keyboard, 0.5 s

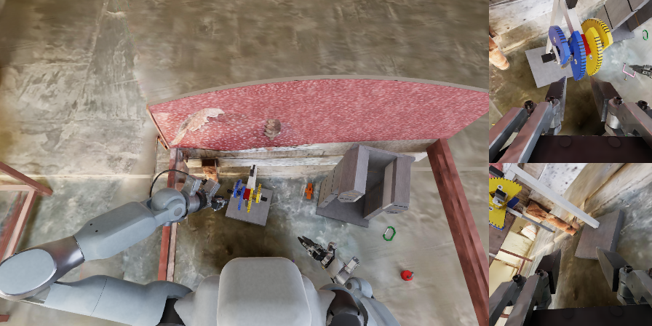R 257 1300 209, -64 28 71, 59 78 23, 44. L -73 1052 315, 50 82 30, 79 -29 -54, 29. Camera 1549, 0 91 40, 100 0 0

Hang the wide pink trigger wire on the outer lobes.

R> d37 f33 s23 i2 q3 l9
